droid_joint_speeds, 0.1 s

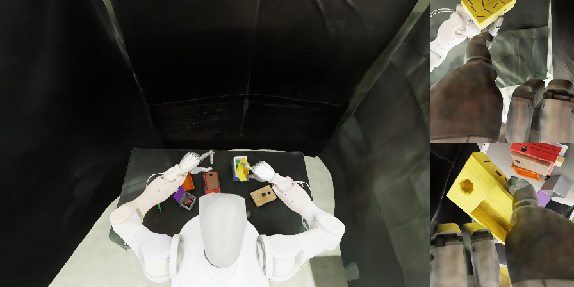R joints 55 -63 14 88 -123 -49 19, 486 -162 193, 55 62 -56, -42 -37 -83, 66, tips -55 -60 202, -53 -140 201, -22 -78 97, -3 -80 91, 16 -85 80. L joints 57 -47 20 87 -99 -41 27, 497 43 270, 34 -87 -36, 56 -12 82, 81, tips -56 52 198, -55 147 198, -25 78 97, -3 80 93, 15 86 83. Camera -113 10 1352, 56 0 -83, 0 -100 -1

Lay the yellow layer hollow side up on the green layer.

[0.92, 0.24, -0.82, -0.50, -0.58, -0.20, 0.23, 0.77, 0.000, 0.000, 0.000, 0.000, 0.000, 0.000, 0.000, 0.000, 0.000, 0.000, 0.000, 0.000, 0.000, 0.000, 0.000, 0.00, 0.00, 0.00, 0.00, 0.00, 0.00, 0.00, 0.15, 0.000, 0.000, 0.000, 0.000, 0.000, 0.000, 0.000, 0.000, 0.000, 0.000, 0.000, 0.000, 0.000, 0.000, 0.000]
